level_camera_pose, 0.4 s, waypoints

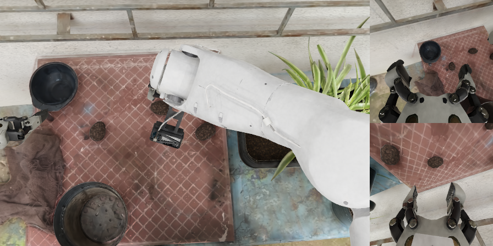R -35 804 287, -13 97 19, -95 -18 25, 77. L -352 705 231, 19 58 79, 97 -1 -23, 120. Camera 935, 0 97 26, 100 0 0
R491701322487597519405482525077 L412676308519558579597499477120

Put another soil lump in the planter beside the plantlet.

R486709322486597521406480527078
